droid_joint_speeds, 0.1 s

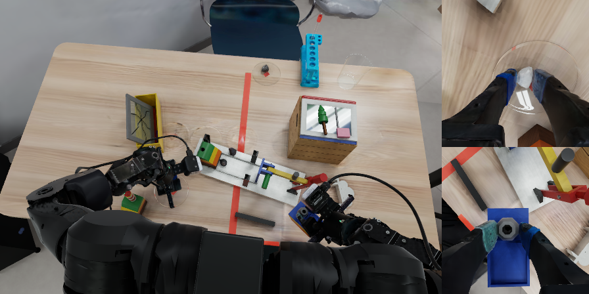R joints -3 79 -57 117 42 -4 -12, 161 -152 116, 36 44 -82, 77 -64 -1, 22. L joints -27 -47 67 81 -33 -25 44, 218 183 16, 7 -15 -99, -92 -40 0, 16. Camera -6 22 863, 38 5 -92, 13 -99 0

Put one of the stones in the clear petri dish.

[0.00, 0.00, 0.00, 0.00, 0.00, 0.00, 0.00, 1.00, 0.01, -0.01, 0.00, 0.02, 0.00, 0.01, 0.00, 1.00]
